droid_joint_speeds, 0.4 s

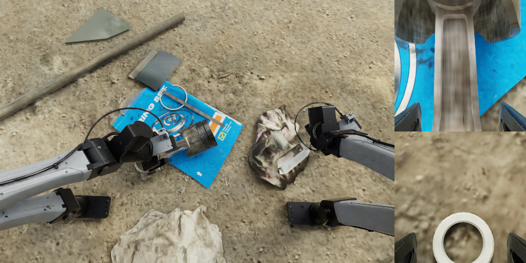R joints 8 88 32 -16 38 62, 274 -464 29, 33 -58 -75, -87 -50 0, 76. L joints -52 83 40 -14 10 12, 187 115 70, 20 -53 -82, -92 -38 2, 65. Camera 61 0 725, 29 1 -96, 3 -100 -1

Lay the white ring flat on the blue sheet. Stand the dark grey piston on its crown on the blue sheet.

[-0.03, 0.09, -0.04, 0.12, -0.06, -0.05, 0.22, -0.03, 0.22, 0.04, 0.16, -0.01, -0.01, 0.35]
